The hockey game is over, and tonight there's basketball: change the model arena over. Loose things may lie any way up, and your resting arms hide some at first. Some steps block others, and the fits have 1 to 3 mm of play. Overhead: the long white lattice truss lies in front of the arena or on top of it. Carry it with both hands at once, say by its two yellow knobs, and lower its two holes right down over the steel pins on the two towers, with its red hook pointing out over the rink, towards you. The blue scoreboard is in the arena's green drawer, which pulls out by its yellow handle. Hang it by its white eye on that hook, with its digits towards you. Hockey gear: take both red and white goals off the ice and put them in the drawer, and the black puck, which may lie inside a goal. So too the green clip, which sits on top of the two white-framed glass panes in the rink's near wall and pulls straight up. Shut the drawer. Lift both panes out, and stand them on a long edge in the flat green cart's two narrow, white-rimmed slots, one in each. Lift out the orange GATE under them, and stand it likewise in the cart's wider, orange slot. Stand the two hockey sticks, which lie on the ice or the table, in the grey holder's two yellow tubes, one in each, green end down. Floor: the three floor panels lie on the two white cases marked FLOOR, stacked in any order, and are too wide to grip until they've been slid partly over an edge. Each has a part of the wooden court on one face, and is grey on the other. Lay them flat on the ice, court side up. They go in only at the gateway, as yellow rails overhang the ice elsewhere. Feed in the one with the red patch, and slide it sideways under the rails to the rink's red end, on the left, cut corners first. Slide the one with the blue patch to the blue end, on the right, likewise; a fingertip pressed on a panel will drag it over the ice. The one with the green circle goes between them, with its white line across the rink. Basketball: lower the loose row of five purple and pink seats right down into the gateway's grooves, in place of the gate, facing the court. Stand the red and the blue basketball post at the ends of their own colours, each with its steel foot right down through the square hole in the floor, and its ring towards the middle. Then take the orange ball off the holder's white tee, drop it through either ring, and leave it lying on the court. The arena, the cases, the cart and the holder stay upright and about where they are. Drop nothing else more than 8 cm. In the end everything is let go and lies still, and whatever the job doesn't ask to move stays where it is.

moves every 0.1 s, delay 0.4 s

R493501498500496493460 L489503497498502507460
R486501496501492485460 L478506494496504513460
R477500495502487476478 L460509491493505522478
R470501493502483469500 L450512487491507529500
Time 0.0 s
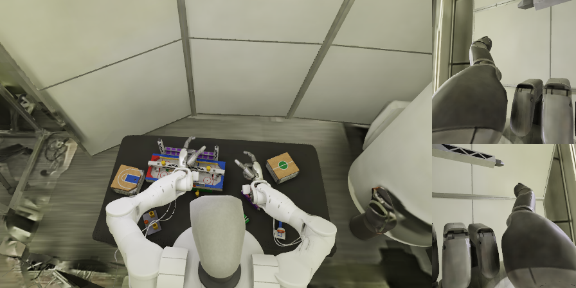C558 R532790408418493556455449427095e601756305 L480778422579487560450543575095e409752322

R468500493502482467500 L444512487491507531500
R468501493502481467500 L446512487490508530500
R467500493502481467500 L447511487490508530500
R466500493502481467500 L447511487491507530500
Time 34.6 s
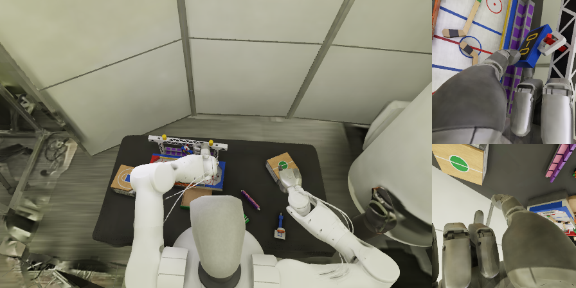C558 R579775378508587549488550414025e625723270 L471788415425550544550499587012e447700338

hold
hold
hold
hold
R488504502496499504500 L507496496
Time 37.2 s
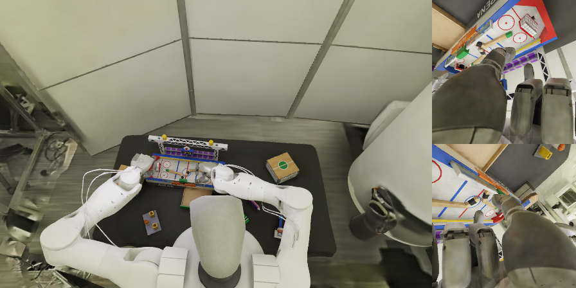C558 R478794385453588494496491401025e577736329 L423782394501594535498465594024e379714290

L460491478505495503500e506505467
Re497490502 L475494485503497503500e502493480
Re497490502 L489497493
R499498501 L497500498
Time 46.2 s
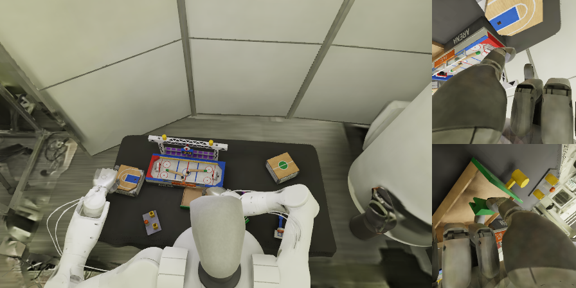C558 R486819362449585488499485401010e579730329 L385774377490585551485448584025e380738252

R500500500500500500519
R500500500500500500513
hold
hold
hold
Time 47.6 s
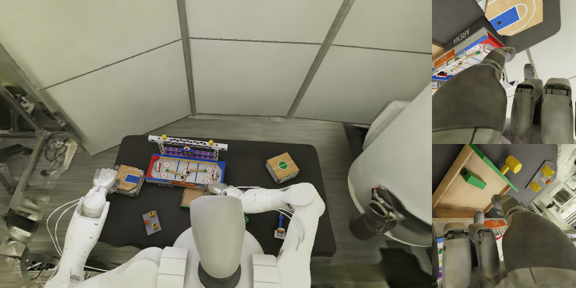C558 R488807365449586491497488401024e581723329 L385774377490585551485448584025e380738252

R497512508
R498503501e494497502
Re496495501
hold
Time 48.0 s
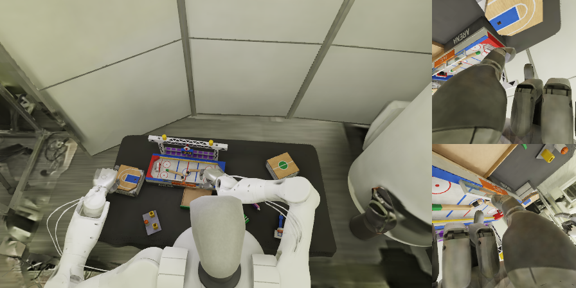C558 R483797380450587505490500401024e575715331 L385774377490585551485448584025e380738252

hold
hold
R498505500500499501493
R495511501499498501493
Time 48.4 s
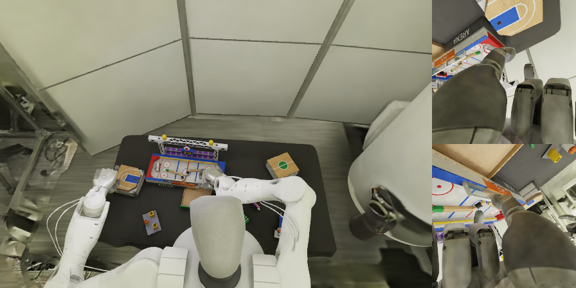C558 R482799381451587506489501401024e572716332 L385774377490585551485448584025e380738252

R492515501
R491517500e483506504
R493511500e486501503
R496504500
R499502500
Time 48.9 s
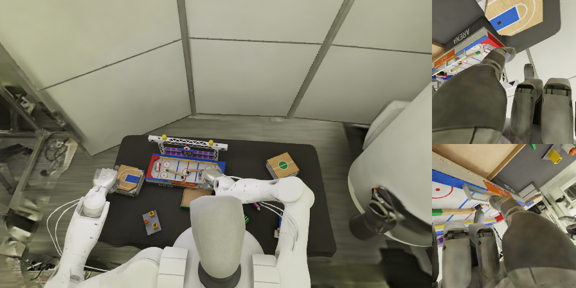C558 R481801381450586506490501400019e571718332 L385774377490585551485448584025e380738252

hold
hold
hold
R500500500500500500482
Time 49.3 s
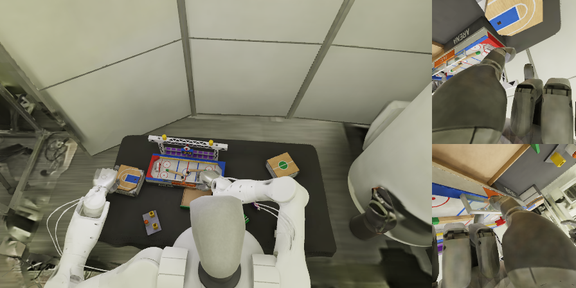C558 R478805382450587505491500400019e566719333 L385774377490585551485448584025e380738252

R500500500500500500482
hold
hold
hold
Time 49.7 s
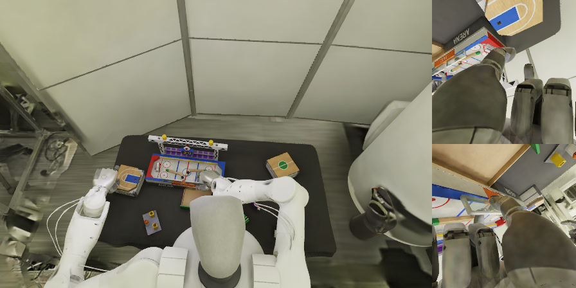C558 R478806381450587505491500400019e566720333 L385774377490585551485448584025e380738252

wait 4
R500497500
R500494500
R500485500
R500478500
R502464501
R504453502501499500500e508462492
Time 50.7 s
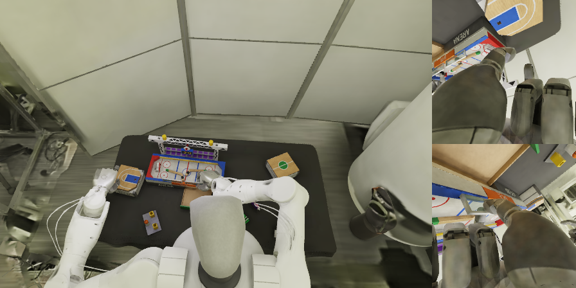C558 R478805381450587505491500400002e566719333 L385774377490585551485448584025e380738252

R511444504501495500500e515456486
R517439504501492500500
R530442504501488501500
R540449502501484501500
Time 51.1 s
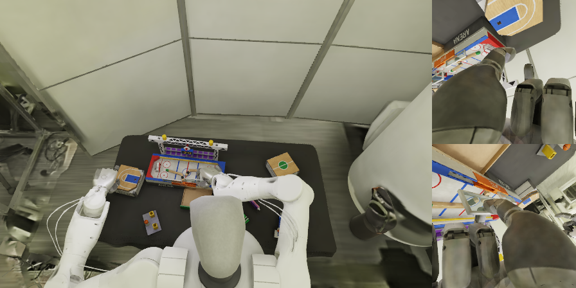C558 R479793381450587504491500400002e570711331 L385774377490585551485448584025e380738252

R549469490501480500500
R554485478501477500500
R549506467500480500500
R542521460500483500500
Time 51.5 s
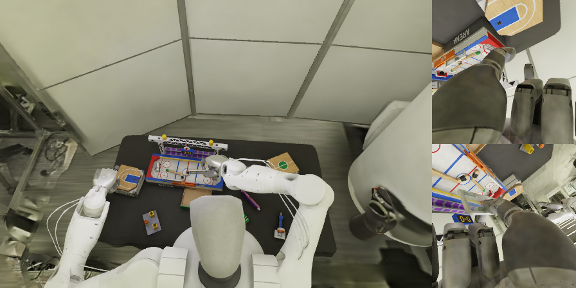C558 R486772382450586498504500400002e579697325 L385774377490585551485448584025e380738252

R535532458500485500500
R530536459500487501500
R525542461500489501500
R522547464500491500500
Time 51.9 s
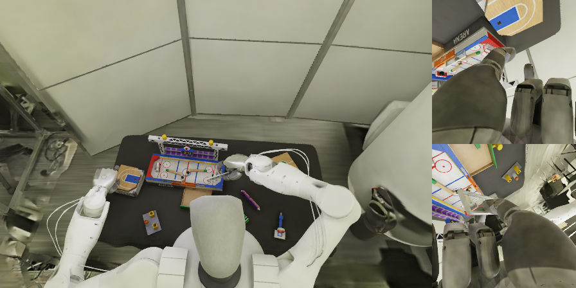C558 R509767371454587482538501408002e597694312 L385774377490585551485448584025e380738252

R517553471500493500500
R513557477500494501500e502531510
R507555486500496501500e497532514
R503550493
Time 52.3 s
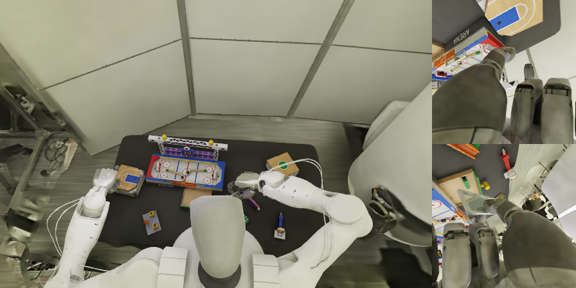C558 R522784354458587474555501416002e605701308 L385774377490585551485448584025e380738252

R500535496
R499521498
R499509500
R499502500
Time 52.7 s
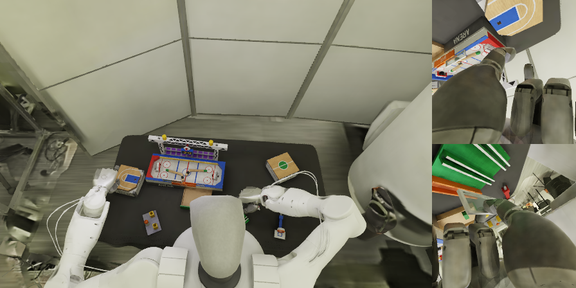C558 R527807347459587471561502420002e606712311 L385774377490585551485448584025e380738252

hold
hold
hold
hold
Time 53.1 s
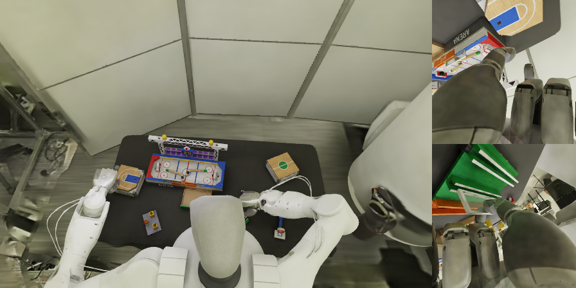C558 R527815346459586471561502421002e603717315 L385774377490585551485448584025e380738252

R501502501
R501503501501499500500
R500502500
R500502500
R500503500
R500504500
R500504500
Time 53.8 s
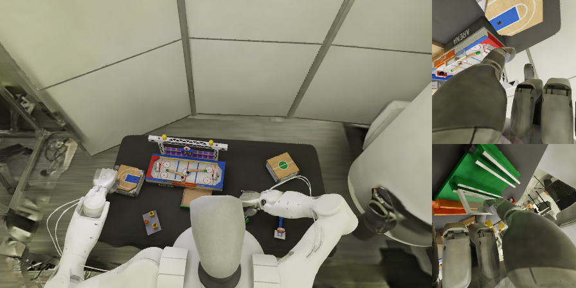C558 R527816346459587471561503421002e603718315 L385774377490585551485448584025e380738252

R500503499
R500502499
R500503500
R500503500
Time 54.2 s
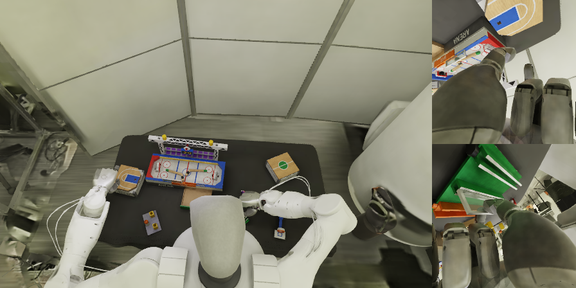C558 R527817347459587471561503421002e602719315 L385774377490585551485448584025e380738252

R499502500
Re503504498
Re503504497
hold
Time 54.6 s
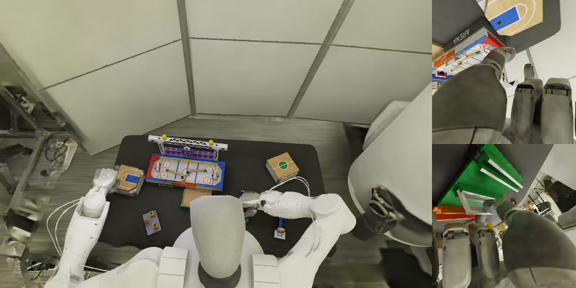C558 R528818347459587471561503421001e602720316 L385774377490585551485448584025e380738252

hold
hold
R501500499500500500518
R501500499500499500518
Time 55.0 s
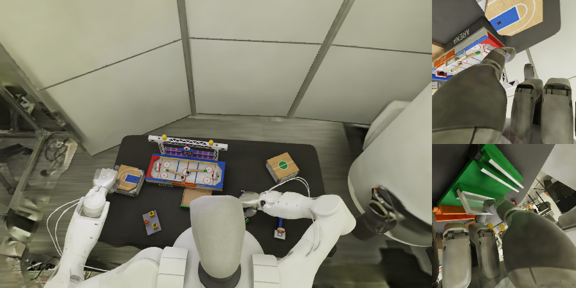C558 R527819347459587471562503421001e603721315 L385774377490585551485448584025e380738252

R500500500500500500512
hold
hold
hold
hold
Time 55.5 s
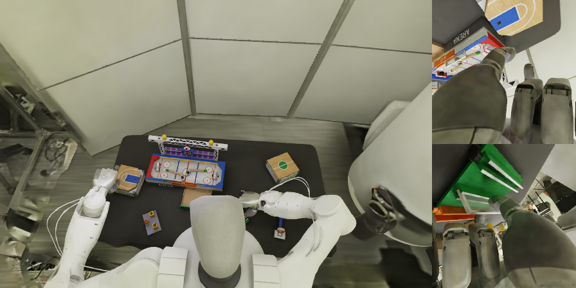C558 R527819346459587471562503421015e603721315 L385774377490585551485448584025e380738252

R504492503
R508484505
R492480514500505500500
R474480522500510500500
R457484525500513500500
R447488527500515500500
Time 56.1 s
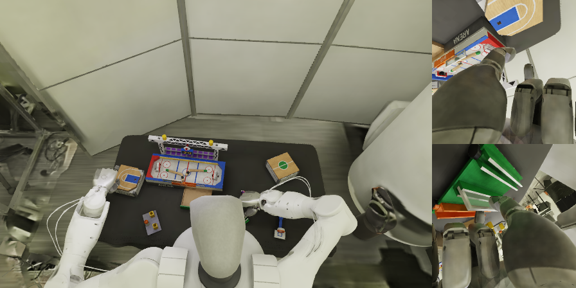C558 R528817347459587471562503421016e603720315 L385774377490585551485448584025e380738252

R444490526499515500500
R443491526499516500500
R443491526499516500500
R443490526499516500500
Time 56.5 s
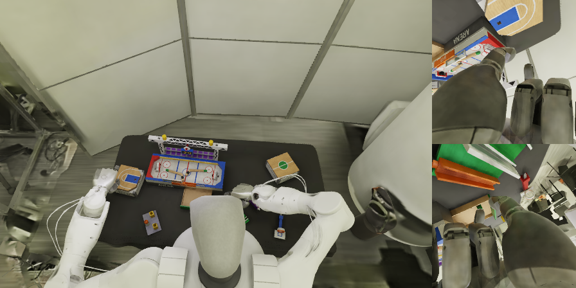C558 R515809357455587479547503412016e599717318 L385774377490585551485448584025e380738252

R443490526500516500500
R442490526500515500500
R443490525499515500500
R444490524499515500500
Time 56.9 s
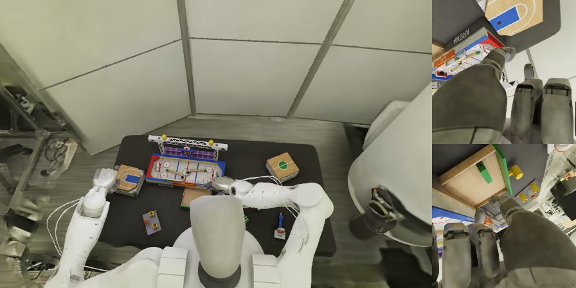C558 R491805368451587490524502403016e584720327 L385774377490585551485448584025e380738252

R458493517500511500500
R471496510500507501500
R487498505500504501500
R496499500e494496500
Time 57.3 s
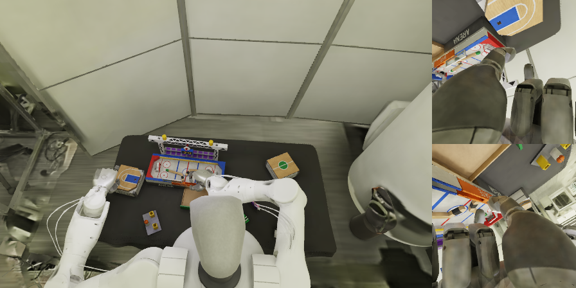C558 R467800380450587501499501400016e565724333 L385774377490585551485448584025e380738252

Re497495500
hold
hold
hold
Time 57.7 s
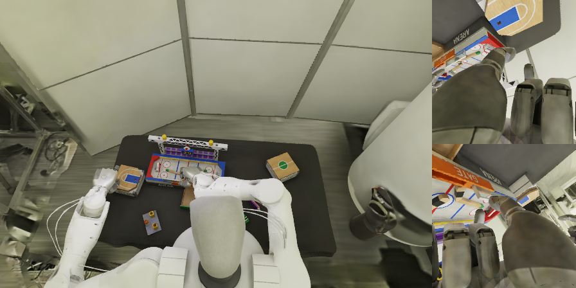C558 R457799384450586506490501401016e554726334 L385774377490585551485448584025e380738252

R496505501500499499500
R492511502
R490516500
R490518500
R493512500
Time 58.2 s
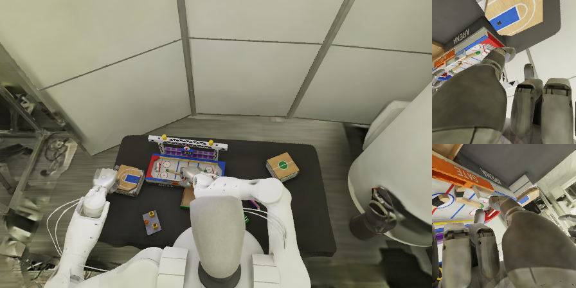C558 R457799384450586506490501401016e553725334 L385774377490585551485448584025e380738252

R496506499
R499502500
hold
hold
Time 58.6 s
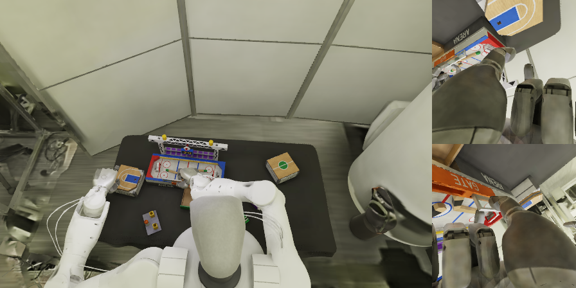C558 R453805385451587506490501400016e548729334 L385774377490585551485448584025e380738252

hold
R500500500500500500483
R500500500500500500483
hold
hold
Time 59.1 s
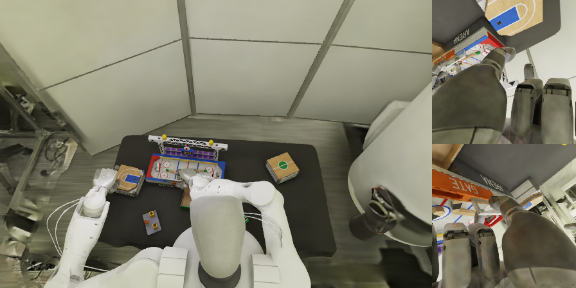C558 R452806384451587505490501400016e547730333 L385774377490585551485448584025e380738252

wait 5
R500497500
R500494500
R499485500
R499478500
R505463501500499500500
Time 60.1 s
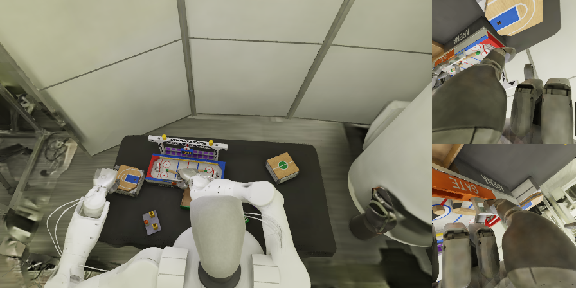C558 R453806385451587506490501400002e547730333 L385774377490585551485448584025e380738252

R511452502500498500500
R532455503501493500500
R550462501501488500500
R561474499501487500500e556469486
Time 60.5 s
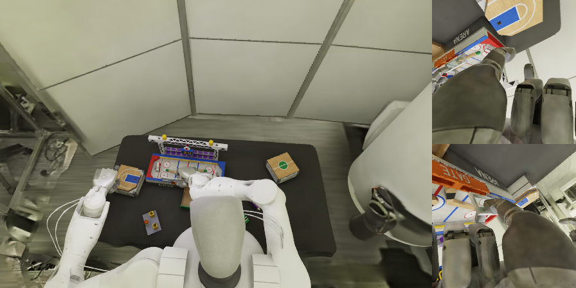C558 R452798384451587504491500400002e550725334 L385774377490585551485448584025e380738252

R564484495500486501500e554476481
R564495487500485501500
R564502481501485500500
R559509474500487500500
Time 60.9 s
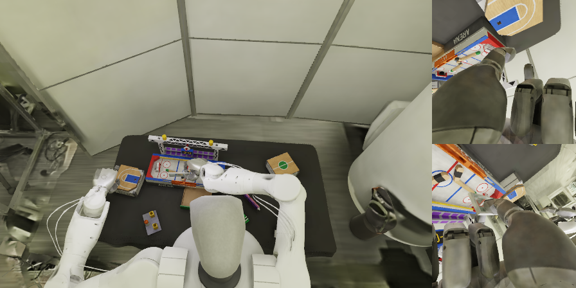C558 R468781383451587498506501400002e567713332 L385774377490585551485448584025e380738252

R555513470500488501500
R551519466500488500500
R548522464501489500500
R545525462501490501500
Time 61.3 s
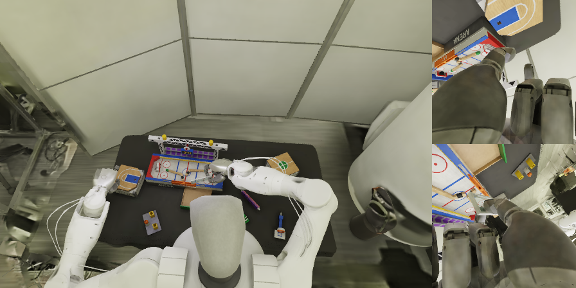C558 R494781376453587486529500404002e589707323 L385774377490585551485448584025e380738252

R542527461500490501500
R539531461500490500500
R537535462501491500500
R529538470500494501500
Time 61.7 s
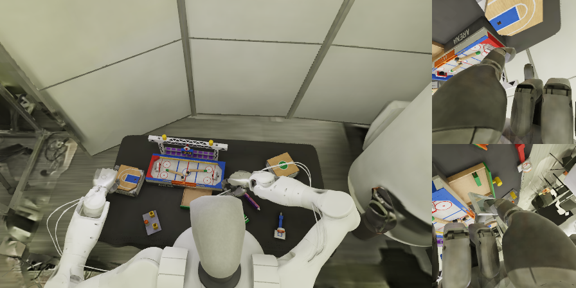C558 R516790361456587477547501412002e603708313 L385774377490585551485448584025e380738252

R521540477500495501500
R512529487500497500500
R505517494
R502507499
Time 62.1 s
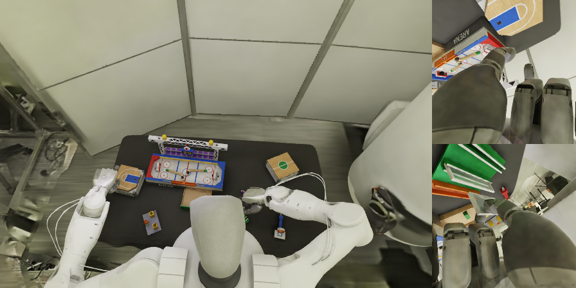C558 R533804345460587471559501419002e611713305 L385774377490585551485448584025e380738252

hold
hold
hold
hold
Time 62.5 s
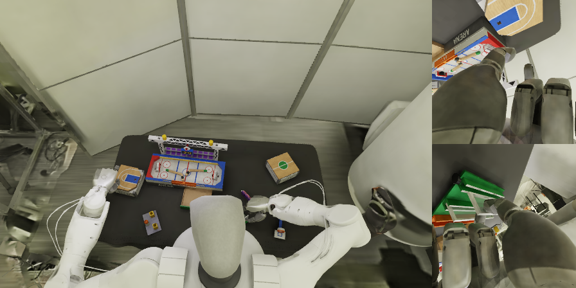C558 R537815339461587469562500422002e611718305 L385774377490585551485448584025e380738252

hold
hold
R499501501502500501500
R498502501503500502500
R499503500
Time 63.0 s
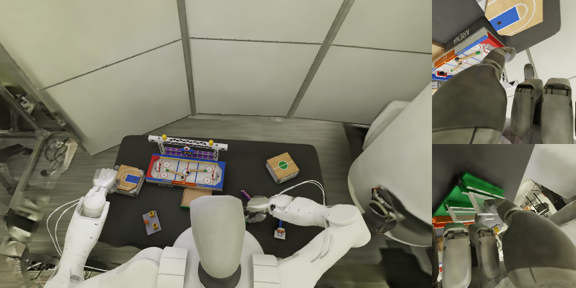C558 R538815339461587469562500421002e611718305 L385774377490585551485448584025e380738252

R500503500
R500504500
R500504500
R500504500
R500504500
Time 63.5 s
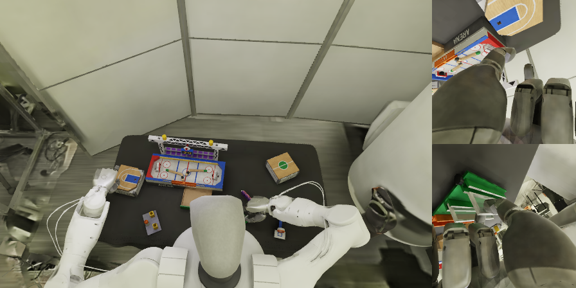C558 R537816340459587472562504422002e611719305 L385774377490585551485448584025e380738252

R500503500
R500503500
R500504500
R500503500
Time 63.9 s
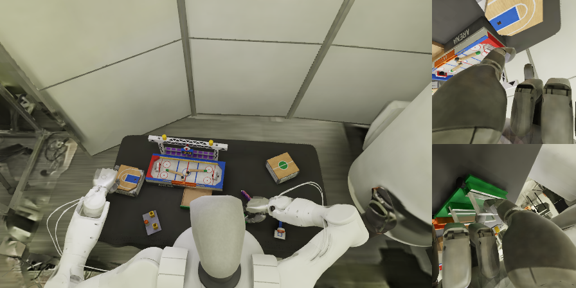C558 R537817340459587472562504422002e611720306 L385774377490585551485448584025e380738252

hold
hold
hold
hold
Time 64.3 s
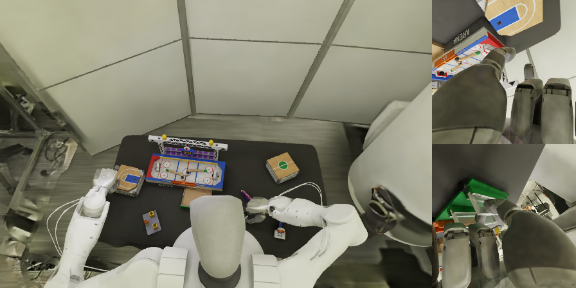C558 R537819340459587472562504422002e610720307 L385774377490585551485448584025e380738252

R500500500500500500518
R500500500500500500518
R500500500500500500512
hold
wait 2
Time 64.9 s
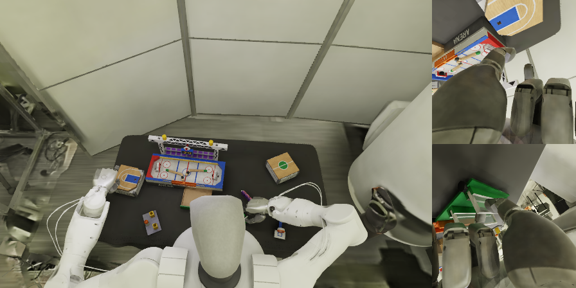C558 R537819340459587472562504422010e610721307 L385774377490585551485448584025e380738252

hold
R503495502
R506489504
R504483507
R501479510500502500500
R488484513499505500500
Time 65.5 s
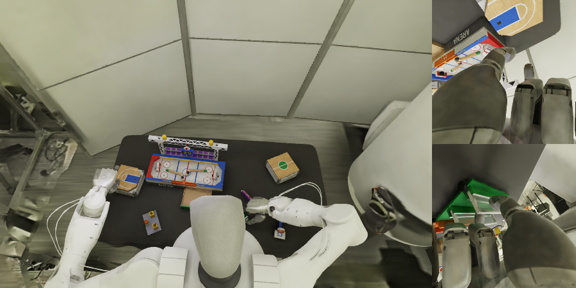C558 R537818340459587472562504422016e611720307 L385774377490585551485448584025e380738252

R477491515499507500500
R469493517498508500500
R464492520498509499500
R456490524498511499500
